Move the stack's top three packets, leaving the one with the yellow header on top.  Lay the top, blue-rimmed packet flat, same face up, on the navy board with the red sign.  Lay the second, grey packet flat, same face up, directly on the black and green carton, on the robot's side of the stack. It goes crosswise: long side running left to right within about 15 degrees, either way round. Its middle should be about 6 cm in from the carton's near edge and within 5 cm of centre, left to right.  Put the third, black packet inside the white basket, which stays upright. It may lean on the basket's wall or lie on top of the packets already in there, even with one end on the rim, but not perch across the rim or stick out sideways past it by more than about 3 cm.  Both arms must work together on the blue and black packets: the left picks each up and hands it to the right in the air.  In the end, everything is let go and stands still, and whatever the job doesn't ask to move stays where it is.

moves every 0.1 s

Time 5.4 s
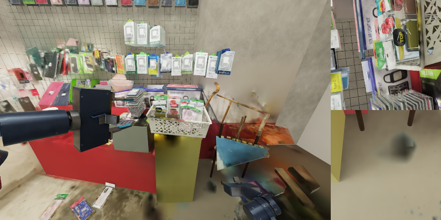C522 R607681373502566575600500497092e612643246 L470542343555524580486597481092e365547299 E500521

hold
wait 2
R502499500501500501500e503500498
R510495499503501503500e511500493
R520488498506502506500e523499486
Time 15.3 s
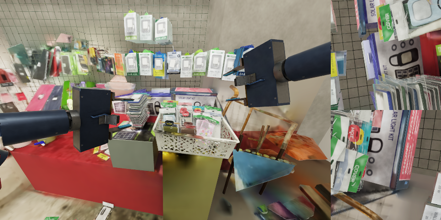C522 R564518359476539589491408538092e619483231 L473538347555524580486597481092e368544303 E500521

B519508500
B518508500
B518508500
B518508500
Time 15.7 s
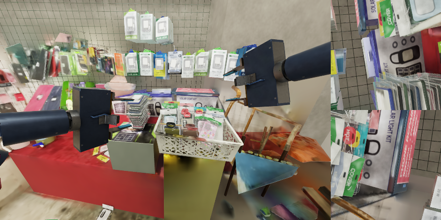C522 R558520359475539589491408538092e614485231 L467540346554524581486597481092e362546302 E500521

B519508500
B519508500
B519508500
B519508500
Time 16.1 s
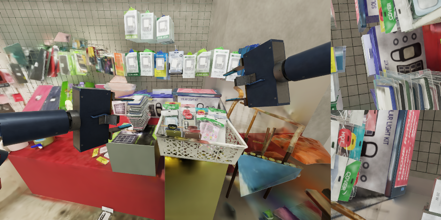C522 R554522360475539588491408538092e610487232 L463542347554524581486597481092e359548301 E500521

B519508500
B519508500
B519508500
B519508500
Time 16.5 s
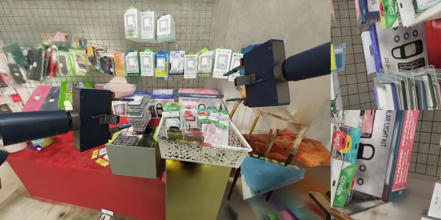C522 R558520362475539589491408538092e614485234 L467540349554524581486597481092e363546304 E500521

B519507500
B518507500
B518507500
B518508500
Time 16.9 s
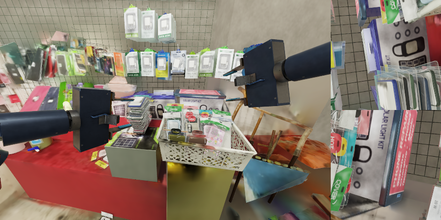C522 R560522359475539589491408538092e616488231 L469543347554524581486597481092e365548302 E500521

B519508500
B519508500
B519508500
B519508500
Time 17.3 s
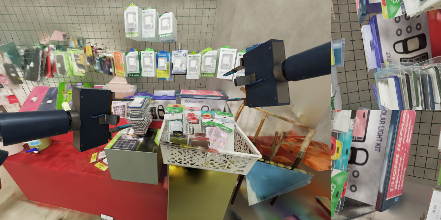C522 R556517358475539588491408538092e613482231 L466537345554524581486597481092e361543300 E500521

B519508500
B519508500
B519508500
B518508500
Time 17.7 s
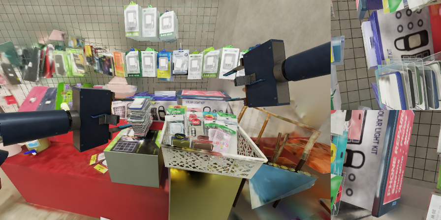C521 R560520357476539589491408538092e616486229 L470541345555524580486597481092e365547301 E500521

B518508500
B518508500
B519508500
B519508500
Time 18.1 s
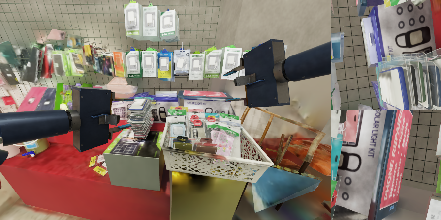C523 R560521359475539589491408538092e615487230 L469542346554524581486597481092e364547301 E500521

B519508500
B519508500
B519507500
B519507500
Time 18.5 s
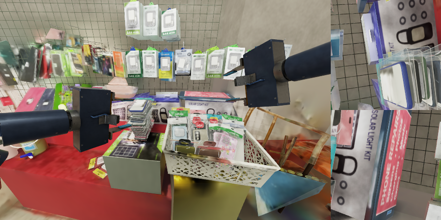C523 R559523358475539589491408538092e615488230 L468544345554524581486597481092e363549301 E500521

B519507500
B518508500
B514506500
B509505500
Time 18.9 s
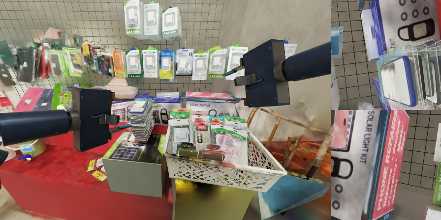C522 R559522358475539588491408538092e615487230 L468543345554524581486597481092e364548299 E500521

B505503500
hold
hold
hold
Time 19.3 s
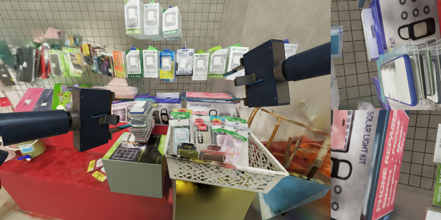C522 R558520360474539588490408538092e615486232 L467541346553524581486597481092e363546301 E500521

R500500500500500500460 L500500500500501500460
R500500500500500500460 L500500500500501500460
R500500500500500500472 L500500500500500500472
R500500500500500500489 L500500500500500500489
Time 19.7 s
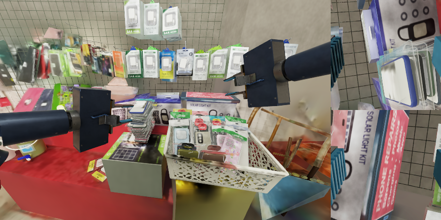C522 R558520360474539588490408538049e615486232 L467541346554524581485597481050e363546301 E500521

L500500500500500500495
hold
hold
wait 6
L493502499499497500500e502502501
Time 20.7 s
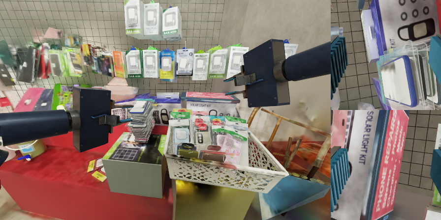C522 R558520360474539588490408538046e615486232 L466541346553524581486597481046e363546301 E500521

L479506497496492501500e505503504
L477507496495492502500e506502504
L489504498497497501500e503501502
hold
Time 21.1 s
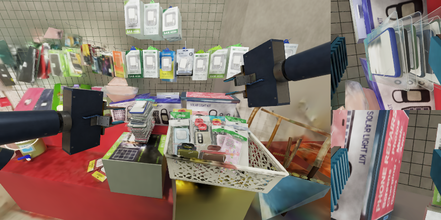C522 R558520360474539588490408538046e615486232 L460543346546529584486596475046e364547302 E500521

hold
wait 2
L499500503501499500500e501500501
L495499512502496499500e501503501
L491499523503493497500e500508502
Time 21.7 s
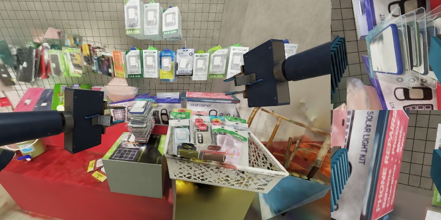C522 R558520360474539588490408538046e615486232 L459543349543527586488596476046e364549302 E500521

L487500532504491495500e499512502
L482501537505489495500e498515502
L479503538507488496500e499517502
L478505537508488497500e499519502
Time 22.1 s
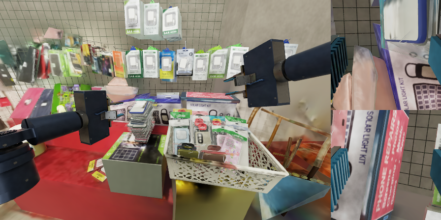C522 R558520360474539588490408538046e615486232 L451543365530516594498599484046e364555303 E500521

L479507534508489499500e499519502
L481508530508491500500e498518501
L483508524508492500500e498517500
L487508517507494501500e499514500
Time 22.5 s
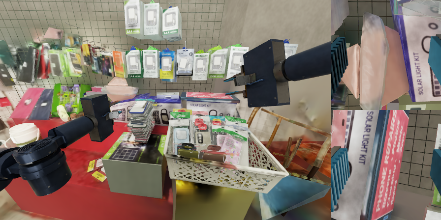C522 R558520360474539588490408538046e615486232 L443546377517504599501600496046e364562304 E500521

L492507511505496501500e499511500
L495505507503498501500e499507500
L498502503e499503499
hold
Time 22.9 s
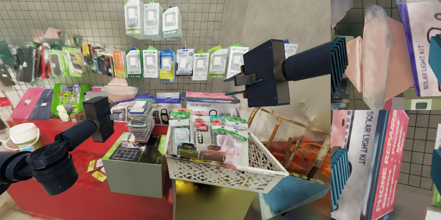C522 R558520360474539588490408538046e615486232 L442548379514500599500600500045e364565304 E500521

hold
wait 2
L512500500e513500507
L535500500e536500517
L540500499e540500517
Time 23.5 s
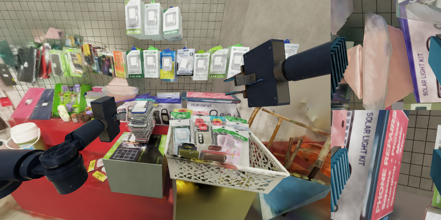C522 R558520360475539588490408538046e615486232 L450548379514500599500600500045e371565307 E500521

L520500498e520500508
L505500499
hold
hold
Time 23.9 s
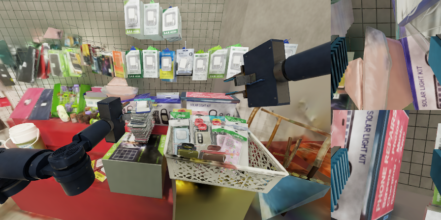C522 R558520360474539588490408538046e615486232 L454548379514500599499600500045e376565309 E500521

hold
L500501494e501501500
L501500478e505500502
L500500463e508499503
L497500456e510499503
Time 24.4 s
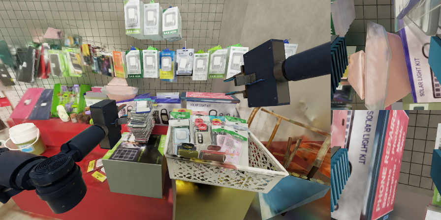C522 R558520360474539588490408538046e615486232 L452548368513500599499600500045e377565309 E500521

L495500461e509499503
L496500475e507499502
L498500490e503500501
hold
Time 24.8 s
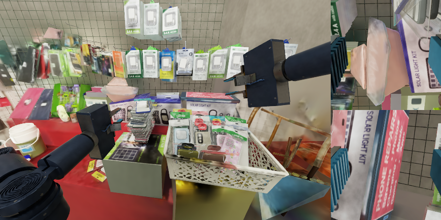C522 R558520360474539588490408538046e615486232 L451548359513500599499600500045e380565310 E500521

hold
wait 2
L506501503e508501502
L523503509500498499500e528502506
L543506512499496499500e551503509
